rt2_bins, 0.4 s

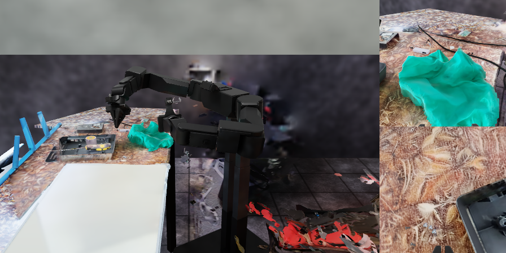R 669 -76 145, 38 53 -76, 68 -72 -17, 2. L 523 104 196, -17 -97 -17, -99 17 0, 28. Base. Camera 1237 1413 709, -51 -79 -34, -84 54 0

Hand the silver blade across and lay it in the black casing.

0 186 108 109 73 162 77 255 128 128 128 128 128 129 180 128 128 128
